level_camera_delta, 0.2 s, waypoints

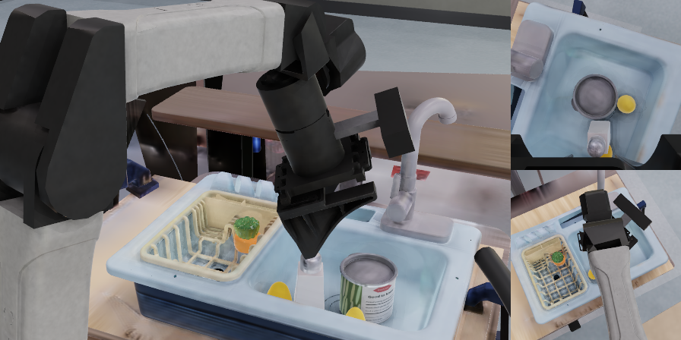R 58 389 627, 37 92 8, -7 12 -99, 48. Camera 520, 0 44 90, 100 0 0

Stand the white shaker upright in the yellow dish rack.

R498498498500500500500
